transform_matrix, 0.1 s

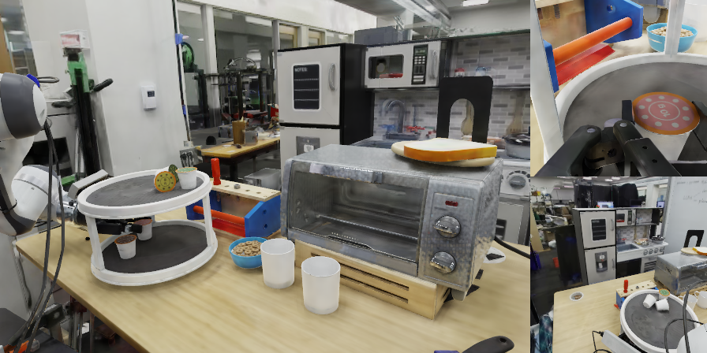R 524 329 65, 39 -90 -21, -92 -40 0, 49. Camera -31 -427 433, 81 52 -28, 53 -85 -5
matrix: 0.082 -0.915 0.395 0.524 -0.190 -0.403 -0.895 0.329 0.978 -0.002 -0.207 0.065; gripper: 0.049

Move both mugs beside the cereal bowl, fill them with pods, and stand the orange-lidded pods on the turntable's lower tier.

matrix: 0.082 -0.916 0.392 0.525 -0.191 -0.401 -0.896 0.328 0.978 -0.001 -0.208 0.064; gripper: 0.031
